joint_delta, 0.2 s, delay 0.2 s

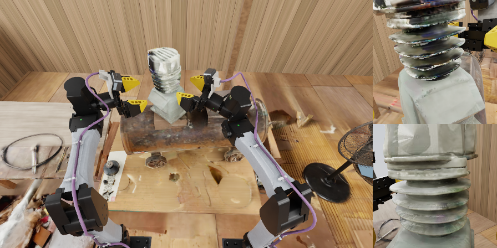R joints 20 98 93 19 -42 14, 427 19 470, 46 87 20, 89 -46 -5, 93. L joints 13 94 94 9 80 -4, 412 181 453, 40 -92 3, -91 -40 -8, 93. Camera -60 21 862, 63 -1 -77, 2 -100 2

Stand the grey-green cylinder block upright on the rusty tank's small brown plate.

R497487507495498507500 L500506507486501514500
